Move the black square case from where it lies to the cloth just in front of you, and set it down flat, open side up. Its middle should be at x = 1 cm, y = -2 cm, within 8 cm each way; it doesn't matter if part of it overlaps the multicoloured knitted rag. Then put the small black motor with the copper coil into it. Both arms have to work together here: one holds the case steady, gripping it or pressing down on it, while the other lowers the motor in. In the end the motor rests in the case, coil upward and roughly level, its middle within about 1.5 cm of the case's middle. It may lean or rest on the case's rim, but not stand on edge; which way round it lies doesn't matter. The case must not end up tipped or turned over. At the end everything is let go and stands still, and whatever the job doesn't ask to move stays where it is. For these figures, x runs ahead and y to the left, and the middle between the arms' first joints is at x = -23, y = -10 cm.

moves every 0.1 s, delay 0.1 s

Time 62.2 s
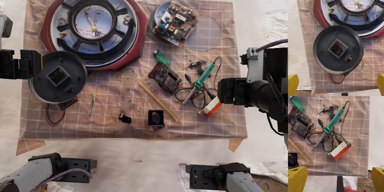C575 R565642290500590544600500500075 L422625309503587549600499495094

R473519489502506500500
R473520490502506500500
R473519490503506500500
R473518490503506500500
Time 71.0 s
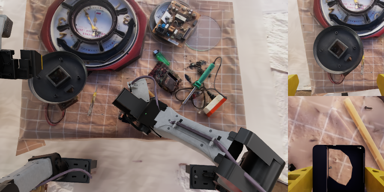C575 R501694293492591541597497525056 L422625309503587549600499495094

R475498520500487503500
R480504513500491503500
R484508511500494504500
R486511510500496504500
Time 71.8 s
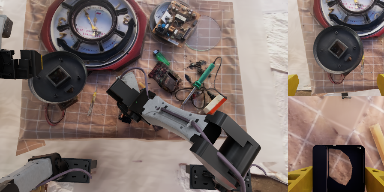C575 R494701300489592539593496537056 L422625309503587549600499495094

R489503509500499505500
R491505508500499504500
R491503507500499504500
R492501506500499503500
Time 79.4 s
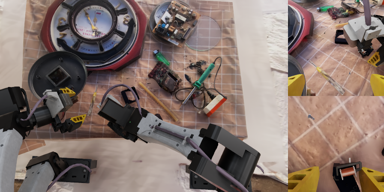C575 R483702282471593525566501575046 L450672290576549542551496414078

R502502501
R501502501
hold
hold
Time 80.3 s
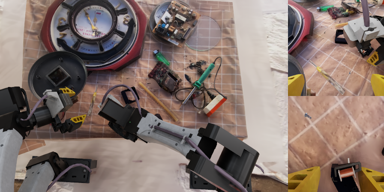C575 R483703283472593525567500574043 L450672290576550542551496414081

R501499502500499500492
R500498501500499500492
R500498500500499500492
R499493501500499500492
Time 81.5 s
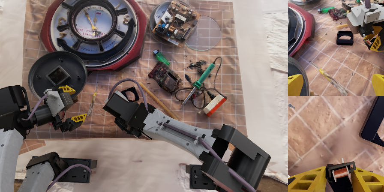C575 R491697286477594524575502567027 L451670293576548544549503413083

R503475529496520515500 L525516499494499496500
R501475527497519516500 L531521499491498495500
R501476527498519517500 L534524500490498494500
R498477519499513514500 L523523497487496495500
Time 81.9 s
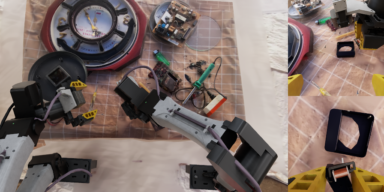C575 R495696295474593526587511548027 L463671296581541542543510410083

R500480516499512512500 L522526498486496496500
R502482516499512512500 L526528503489497496500
R504483519499513512500 L528529503490498497500
R507485519499511510500 L525537502488497497500
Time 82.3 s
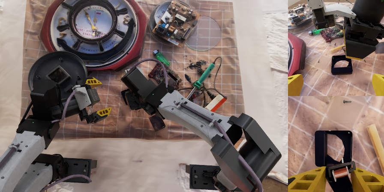C575 R496695301470591529591518537027 L472674298584537539540506408083

R506485518499508509500 L524539504490497498500
R504486516500506508500 L519539503490497499500
R497487510500503507500 L511542502490496500500
R491488503501501506500 L505540502492496501500
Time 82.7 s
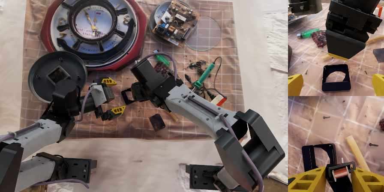C575 R500694306469590531594523527027 L482682301587534536537502407083

R488489499501499505500 L502540501492497502500
R489489499501499504500 L499529497493497503500
R489490498500499504500 L499523499495497502500
R488491498500499504500 L500517502498497502500
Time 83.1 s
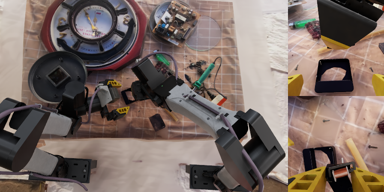C575 R500694307468589531594524525027 L485691302587535534537498407083

R487491498501499504500 L499521501496497502500
R486491498501498504500 L499516503497497502500
R486492497501498503500 L499513504498497502500
R485493497500498503500 L500510506499497502500
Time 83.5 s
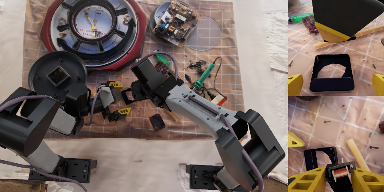C575 R499694307468589532594525524027 L486696302587536534538495407083

R485493497501498503500 L500510507500497502500
R484493497501498503500 L500510507500497501500
R484493497501498503500 L500510505500497501500
R486493498500498503500 L499508504499497502500
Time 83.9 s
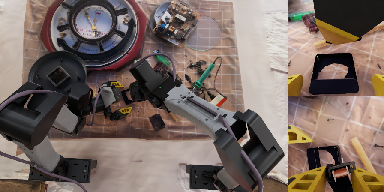C575 R498694306467589531593526525027 L486698303587535534538496407083

R487493499501498503500 L498506503499497502500
R488492500501498503500 L497504504499497502500
R488491500501498503500 L497504503499497502500
R488491500501498503500 L497504503499497502500
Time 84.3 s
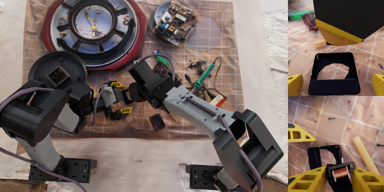C575 R498694306467589531593526524027 L487699303587536534538496408083

R488492500501498503500 L497504503499497502500
R489491501501498503500 L498503502
R492493502 L499502501
R495495501
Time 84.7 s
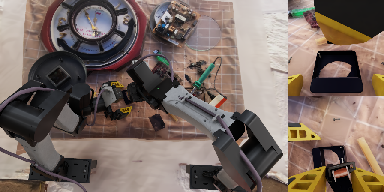C575 R496693306466589531593527526027 L486699304586537536540496408083

R497498500
R498499500
hold
hold
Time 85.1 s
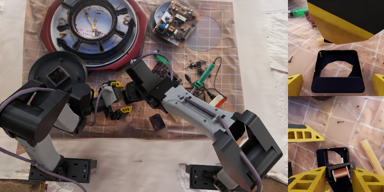C575 R495692306465588531592528526027 L486700304585537536541496409083

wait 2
L500500500500501500495
L500500500500501500495
L500499500500501499492
L500498500501501499492
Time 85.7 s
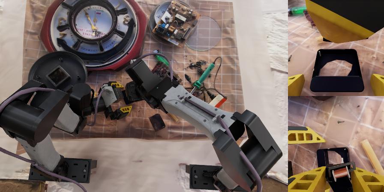C575 R495692306465588531592528526027 L486700304585538536541496409077

L500498500501501499492
L500499500501501499492
L500499500501500499492
L500500500500500500492
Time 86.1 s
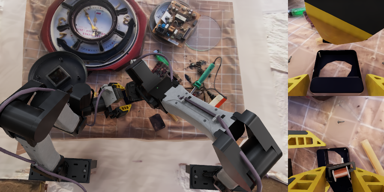C575 R495692306465588531592528526027 L486700304586537536540496408065

L499501499499500500492
L499501499499500500492
L500501499499500500492
L500501499499500500492
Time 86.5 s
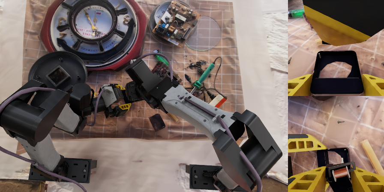C575 R495692306465588531592528526027 L486699304586537536540496408056

L500501500500500500495
L500501500500500500495
L500501500499500500506
hold
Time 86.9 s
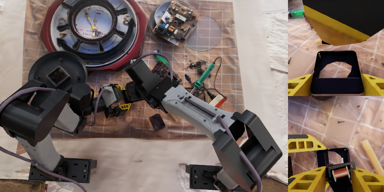C575 R495692306465588531592528526027 L486699304586537536540496408056

R497504501
R493508501 L500501500
R491511501
R491512500
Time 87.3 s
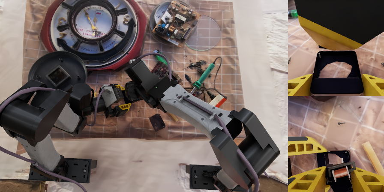C575 R493695306465588531592528527027 L487699304586537535539496408056

R494508500
R496507500
R496506501
R497508500
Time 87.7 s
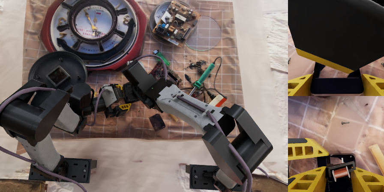C575 R491697307464588531592528527027 L487699304586537535539496408056

R498507499
R499507498
R500508498
R501508497
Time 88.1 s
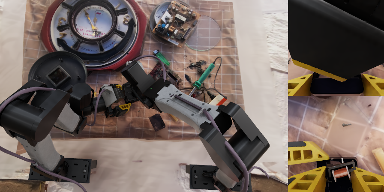C575 R490699307463588531592529527027 L487699304586537535539496408056

R503508496
R503507495
R503506495
R503506495
R503506495
R503506495
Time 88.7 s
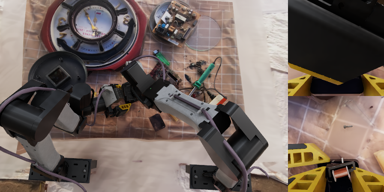C575 R490699308463587532592529527027 L487699304586537535539496408056

R504506496
R505506496
R504505497
R503503498
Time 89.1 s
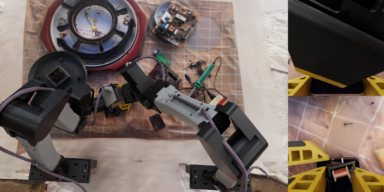C575 R490700306464588531592529527027 L487699304586537535539496408056

R502501500
hold
hold
R501500500500500499514
R501500500500500499511
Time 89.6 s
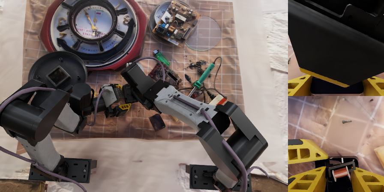C575 R490700306464588531592529527029 L487699304586537535539496408056

R502499501500500499506
R504500501
R505497500
R505494499
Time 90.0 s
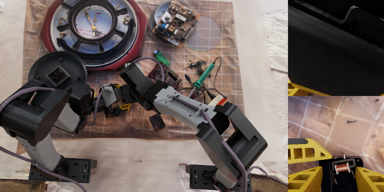C575 R489700306463588531592529528038 L487699304586537535539496408056

R507488497
R509482497
R513474495
R514468496
R522457504504501503500
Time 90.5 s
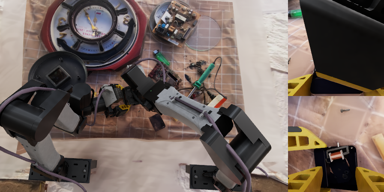C575 R494698302467591527593526526038 L487699304586537535539496408056

R529451512504501504500
R537450519504500504500
R539451521504498504500
R522460516504496505500
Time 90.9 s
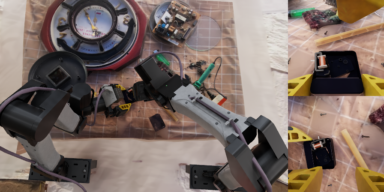C575 R505690305471591528595524522038 L487699304586537535539496408056

R503466512506495507500
R491470509506495507500
R490472507505496507500
R491472508505497507500
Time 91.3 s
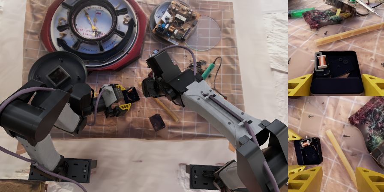C575 R511687306471592528595523523038 L487699304586537535539496408056

R491472508505497507500
R493476507505498506500
R497486504503499504500
R499496502
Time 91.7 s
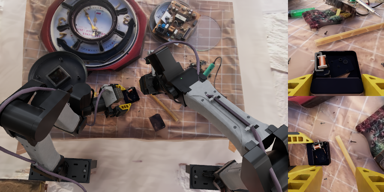C575 R508681308465589531592527527038 L487699304586537535539496408056

hold
hold
hold
L500500500500500500530
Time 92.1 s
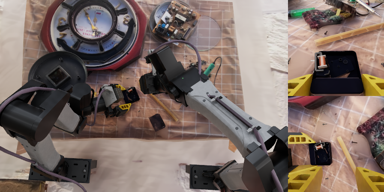C575 R508680308464588531592528527038 L487699304586537535539496408056

L500499500500500500530
L500496501501500500516
L500496501
L499488501
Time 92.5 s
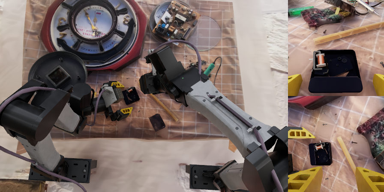C575 R508680308464588531592528527038 L487700303586537534539495408085

L498480501
L496465499502500504500
L494452498502500507500
L491435498505500511500
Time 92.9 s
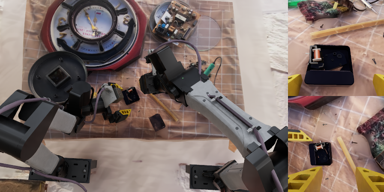C575 R508680308464588531592528527038 L485698300583547530540486410085

L491423502510502513500
L496436509515502507500
L502457516518503501500
L503481510512503500500
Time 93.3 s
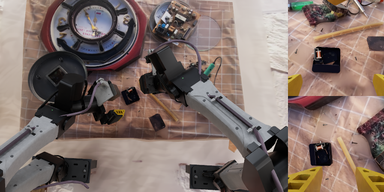C575 R508680308464588531592528527038 L481681298576558530543491410085

L503488505508503500500
L503487505507502499500
L504487505507502499500
L504487504506502498500
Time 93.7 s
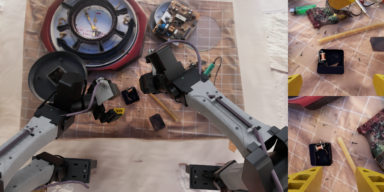C575 R508680308464588531592528527038 L480681298575558531543493410085

L504488504505502498500
L504490503504502498500
L503494501
L502497499
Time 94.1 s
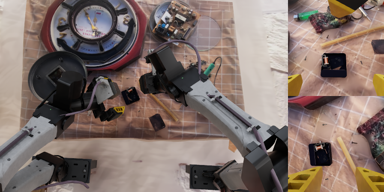C575 R508680308464588531592528527038 L481679299576557533542496409085

L502498499
L501499498
L501500498
hold
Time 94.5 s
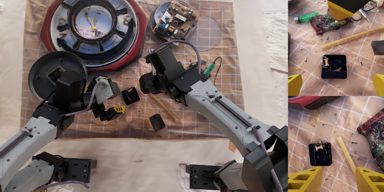C575 R508680308464588531592528527038 L481678299576556533541497409085

hold
hold
hold
hold
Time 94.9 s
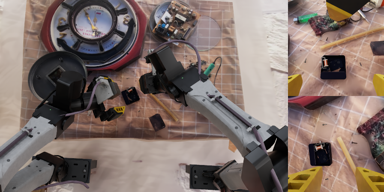C575 R508680308464588531592528527038 L481678299577555532541497409085

hold
hold
hold
hold
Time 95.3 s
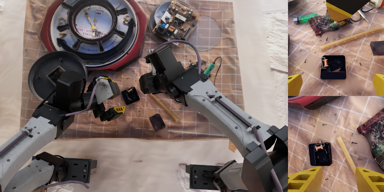C575 R508680308464588531592528527038 L481678299577555532541497409085

hold
hold
hold
hold
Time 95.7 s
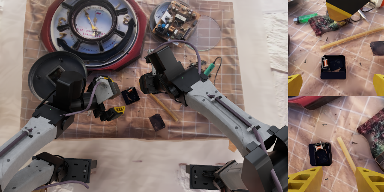C575 R508680308464588531592528527038 L481678299577555532541497409085

hold
hold
hold
hold
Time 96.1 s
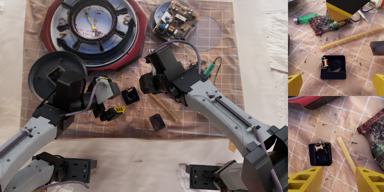C575 R508680308464588531592528527038 L481678299577555532541497409085

done
